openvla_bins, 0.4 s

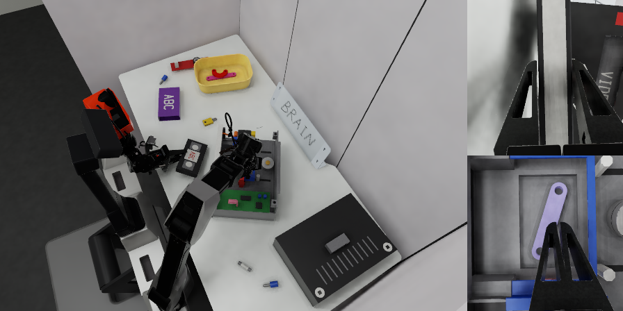R 33 11 1173, 5 -20 98, 100 6 -4, 0. L -191 0 1291, 85 -23 47, 25 -61 -75, 24. Camera 1157, 0 -51 -86

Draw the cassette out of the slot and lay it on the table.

128 127 134 120 128 135 87 128 127 127 126 130 127 156
